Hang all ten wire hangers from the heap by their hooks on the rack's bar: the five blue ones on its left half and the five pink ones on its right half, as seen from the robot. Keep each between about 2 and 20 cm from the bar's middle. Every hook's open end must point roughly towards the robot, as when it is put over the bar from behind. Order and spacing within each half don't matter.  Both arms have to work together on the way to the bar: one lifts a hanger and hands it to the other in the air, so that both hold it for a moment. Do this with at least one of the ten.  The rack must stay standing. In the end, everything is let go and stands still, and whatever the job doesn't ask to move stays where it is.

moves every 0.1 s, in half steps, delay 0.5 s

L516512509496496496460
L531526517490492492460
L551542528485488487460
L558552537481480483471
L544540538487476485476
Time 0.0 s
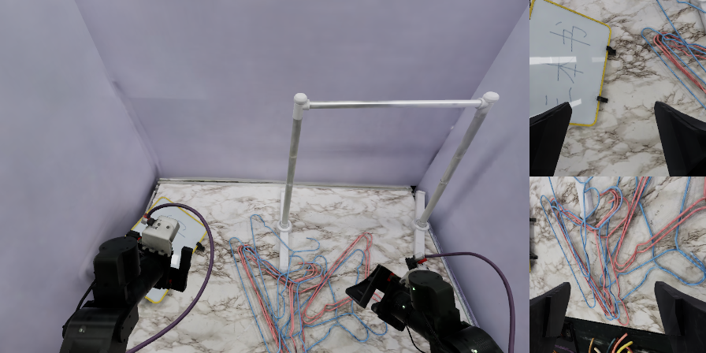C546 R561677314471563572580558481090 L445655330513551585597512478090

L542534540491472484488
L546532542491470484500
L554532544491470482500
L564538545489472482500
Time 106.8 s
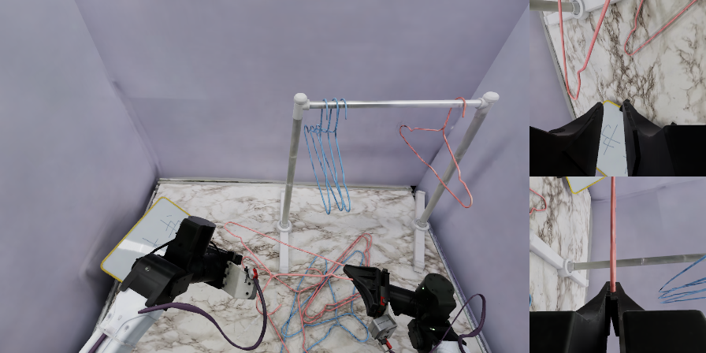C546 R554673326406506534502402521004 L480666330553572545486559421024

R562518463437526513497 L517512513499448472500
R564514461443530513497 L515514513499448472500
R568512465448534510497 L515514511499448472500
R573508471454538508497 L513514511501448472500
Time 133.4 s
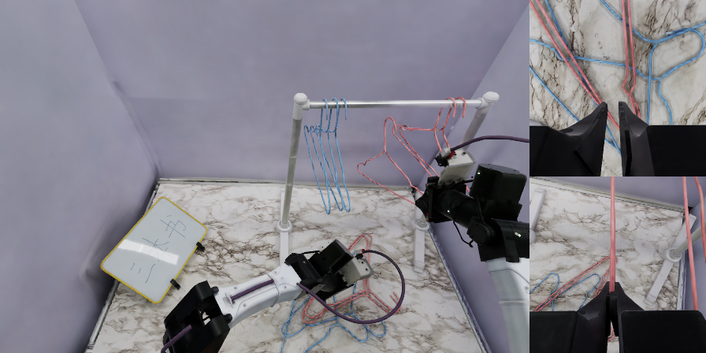C546 R596631358491546589599493513003 L552703326555581523533504406015

R520444503516508501498 L535524520504488498500
R520446503516506499498 L531522521504488500500
R522454505514506497498 L529516521504490498500
R524462503512506497498 L529514523506490498500
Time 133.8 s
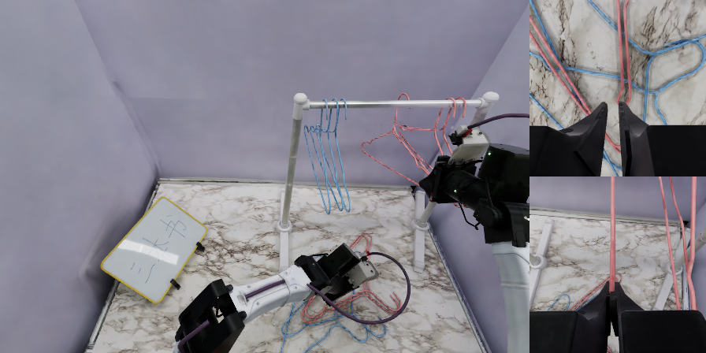C546 R596620364492538592600499509003 L556708326553582522535502406015

R522466499512504497498 L523516521506490500500
R522466493512504497498 L523518521506490500500
R522464491514504497498 L523520519504492500500
R520464489514502497498 L521518519504492500500
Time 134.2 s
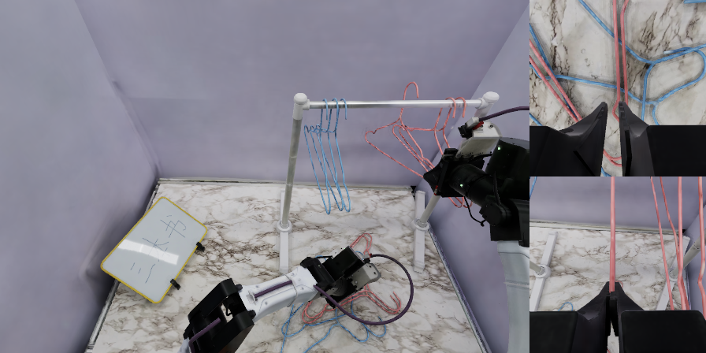C546 R597615363494534594600500507003 L558711326552583521537501407015

R514464489514502497498 L521512519506492498500
R512464491514502497498 L519506519506492498500
R508462492514502495498 L519502519506492498500
R508460492516502495498 L519502519506492498500
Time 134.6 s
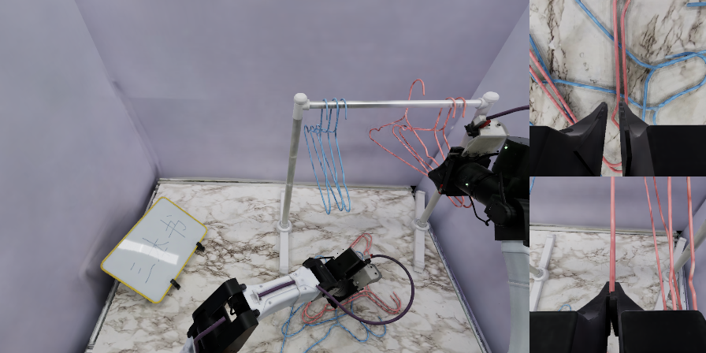C546 R599615363495534594600500506003 L559714326551584521537500407015

R508460492516502495498 L519502519506492498500
R508462492516502495498 L515504515506492498500
R508460494514502495498 L508504510504494500500
R506468498512502495498 L506500508
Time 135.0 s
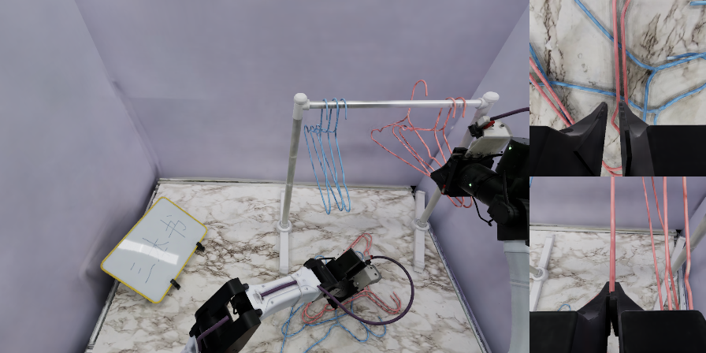C546 R600615363494534594600501506003 L559715326551584520537500407015

R504482502508502498498 L506496506
R502490504 L504496504
R502494502 L502498502
hold
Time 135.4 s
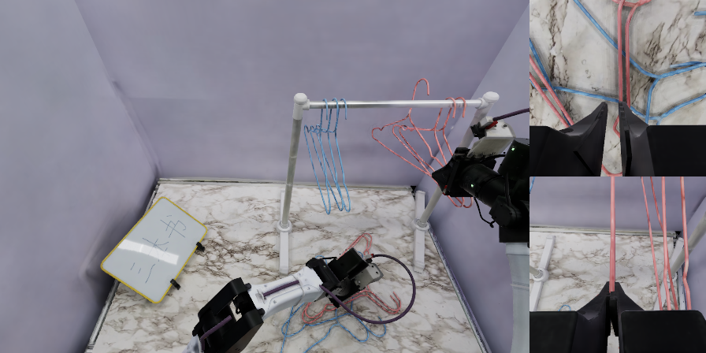C546 R601613362495531595600500505003 L561716328550584523540502408015

hold
hold
hold
R510502490498498498498 L498482510502496494500
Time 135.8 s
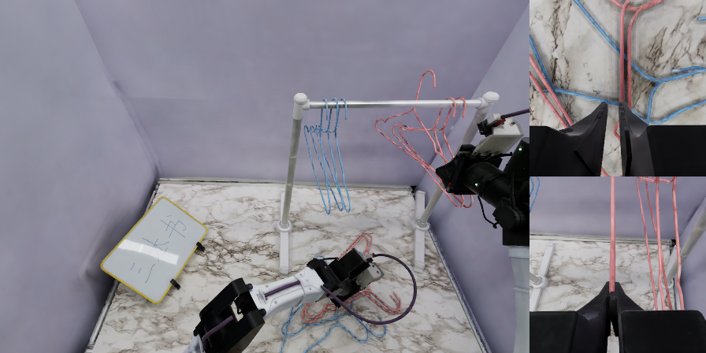C546 R601610362495527596600499505003 L562715329550583524541502409015

R521502481498494494498 L497466520504490490500
R533502474498496492498 L493452528505484486500
R537502470498496492498 L492440532507480484500
R531502471498494492498 L486430539507476484500
R527504475500494494498 L482424545507474482500
R515514483500494496498 L480426545507472482500
R502524490500494498498 L480434545507472484500
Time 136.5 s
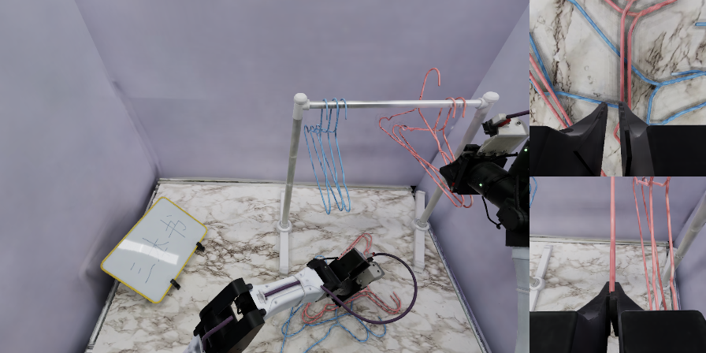C546 R605609361497526597600497504003 L563715329552582526542502409015

R494536496502492498498 L480444543507472486500
R494544498506494498498 L480454543505472488500
R496548500510494498498 L480462545506470490500
R498546504514496497498 L480468547504468490500
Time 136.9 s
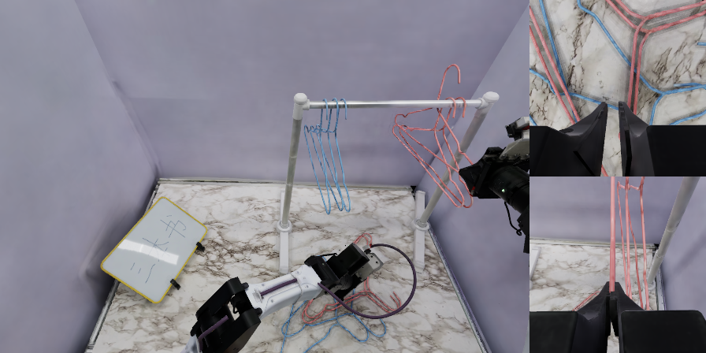C546 R612607356500523597600494502003 L563709334554578533551501414015

R501538512518496497498 L482478549504468492500
R501536518522496499498 L486488549504468494500
R501534520520496499498 L490504547502472498500
R499528520518496501498 L494520540500476500500
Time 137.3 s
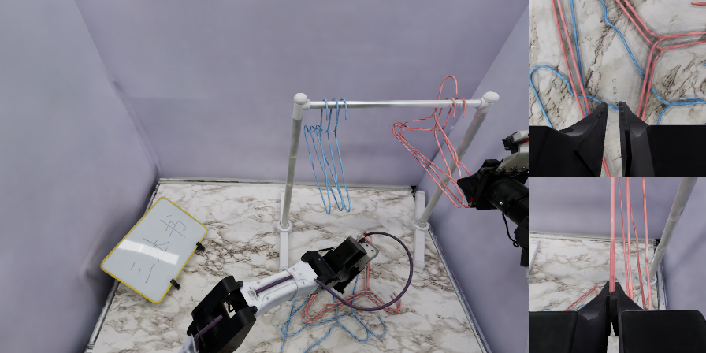C546 R611615354498524597600494503003 L562706339553575540560500420015

R499518520516498501498 L490538533498480504500
R499510516514498501498 L485540525496484506500
R497510514508498502498 L485528521498488504500
R497512512506496504498 L489514519500492502500
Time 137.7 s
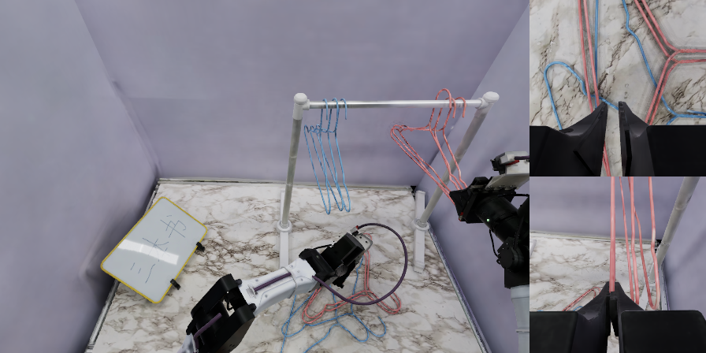C546 R611624354498518598600492503003 L561704344549573548570499429015

R494518510 L489510519500492502500
R494528508 L489512519500494502500
R494530508498498506498 L489516519500494504500
R494524508 L489516517500494504500
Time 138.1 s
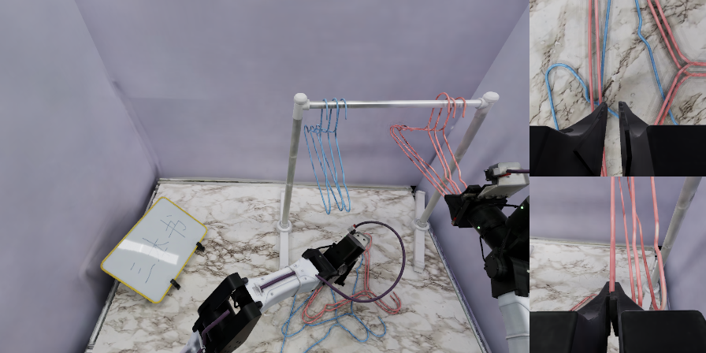C546 R611627356498512599600492503003 L561710346545575549574499433015

R494518506 L491510516500494502500
R494514506 L491504514
R494512506 L491500514
R494512506 L491500514
